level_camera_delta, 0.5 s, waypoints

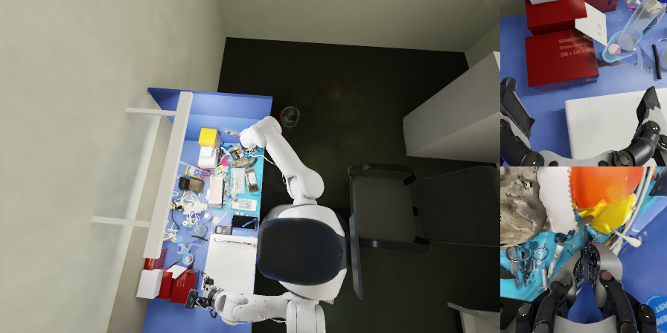R -45 1311 537, -14 98 11, -55 -17 82, 6. L -269 1139 -265, -78 59 18, 24 2 97, 121. Camera 1329, -1 95 30, 100 1 0

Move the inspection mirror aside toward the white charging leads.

R501478495500500500494
